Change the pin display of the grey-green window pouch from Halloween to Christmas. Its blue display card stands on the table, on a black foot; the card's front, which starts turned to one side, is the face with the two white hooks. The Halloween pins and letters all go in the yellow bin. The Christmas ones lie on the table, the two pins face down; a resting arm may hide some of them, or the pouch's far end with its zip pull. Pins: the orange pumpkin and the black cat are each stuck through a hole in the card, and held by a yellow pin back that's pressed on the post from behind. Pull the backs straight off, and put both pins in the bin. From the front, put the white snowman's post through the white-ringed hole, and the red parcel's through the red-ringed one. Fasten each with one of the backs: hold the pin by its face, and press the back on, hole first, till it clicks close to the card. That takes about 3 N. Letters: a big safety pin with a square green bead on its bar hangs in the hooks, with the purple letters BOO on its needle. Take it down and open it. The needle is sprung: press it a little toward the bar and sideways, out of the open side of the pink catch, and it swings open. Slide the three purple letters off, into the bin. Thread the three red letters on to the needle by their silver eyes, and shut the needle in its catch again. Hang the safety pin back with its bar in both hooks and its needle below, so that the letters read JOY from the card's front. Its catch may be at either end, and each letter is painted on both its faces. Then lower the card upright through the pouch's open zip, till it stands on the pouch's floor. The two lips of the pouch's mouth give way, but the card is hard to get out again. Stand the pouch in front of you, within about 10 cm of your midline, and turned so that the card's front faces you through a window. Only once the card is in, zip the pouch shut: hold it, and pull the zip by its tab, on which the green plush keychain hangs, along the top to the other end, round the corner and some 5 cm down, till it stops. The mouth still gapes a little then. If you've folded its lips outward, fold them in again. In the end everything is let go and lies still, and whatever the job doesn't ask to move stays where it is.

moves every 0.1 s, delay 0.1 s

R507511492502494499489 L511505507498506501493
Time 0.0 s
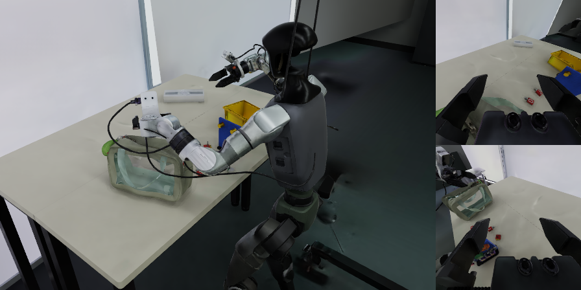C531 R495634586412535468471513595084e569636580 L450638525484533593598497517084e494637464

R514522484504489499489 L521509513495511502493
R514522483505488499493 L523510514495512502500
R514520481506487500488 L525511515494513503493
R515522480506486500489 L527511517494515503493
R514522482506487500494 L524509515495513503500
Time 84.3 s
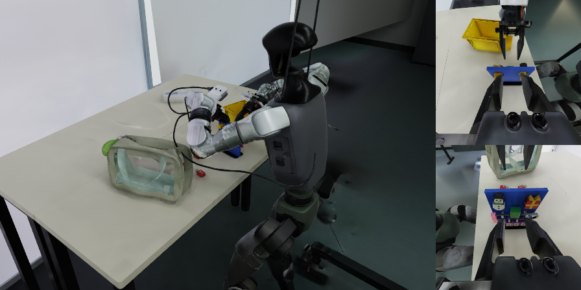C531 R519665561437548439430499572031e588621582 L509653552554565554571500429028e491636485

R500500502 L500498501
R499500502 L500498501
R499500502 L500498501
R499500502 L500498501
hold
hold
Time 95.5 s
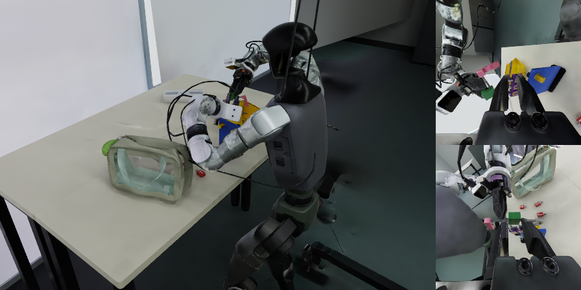C531 R514633556459545420430541559020e575611584 L519642544566543562478590462012e494644479

L498498500
L499498500
hold
hold
hold
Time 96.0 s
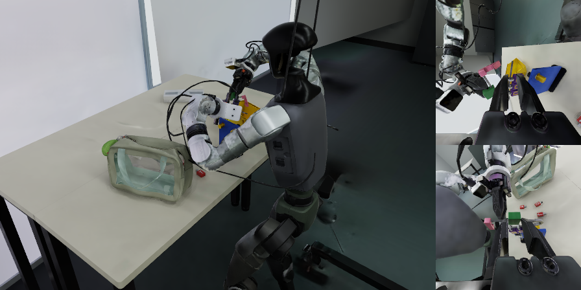C531 R514633556459545420430541559020e576611584 L519641544566542562478590462012e494643478

hold
R504502514500507500490
R508504529501513500490
R508503529501513501490
R507503528501512502490 L497504496499495496500
R508503532501514502490 L494509493499489492500
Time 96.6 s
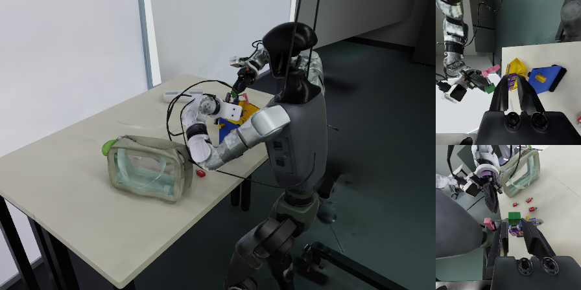C531 R516634564449546428439540569020e581610583 L519641544566542563479590462012e495644478

R508503530501513501490 L494510493499489492500
R508502531502513502490 L494509495499488493505
R509503534502515502490 L493509494499487492505
R508503530501513501490 L494509494499488493500
R507503531501514501490 L493509494499488493500
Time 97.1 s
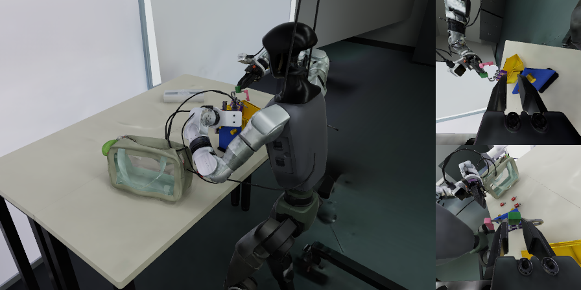C531 R520636579434547442455537581020e587609582 L516645541559534573499591458016e499648469

R509504534501515501490 L493510494499486492500
R509506531501514501490 L494510494498488492500
R509505533501514501490 L494509494499488493500
R510505535501515501490 L493510493499487492500
R510505533501514501490 L494511493498488492500
